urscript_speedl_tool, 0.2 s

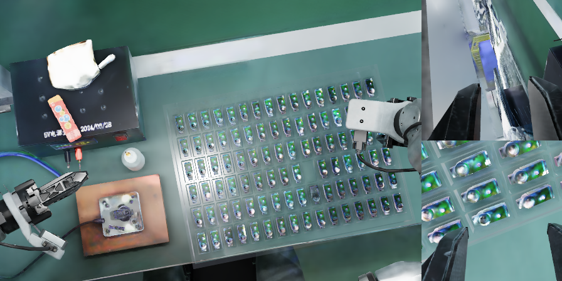R 290 1012 184, -11 98 16, 15 -14 98, 39. L -194 906 84, 85 20 49, -25 97 4, 21. Camera 1101, 0 99 15, 100 0 0

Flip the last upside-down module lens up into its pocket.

speedl(in_tool([-0.010, -0.001, -0.003, -0.03, -0.05, 0.05]), a=5) # right
rq_move(132) # right
speedl(in_tool([0.000, 0.000, 0.000, 0.00, 0.00, 0.00]), a=5) # left
rq_move(195) # left
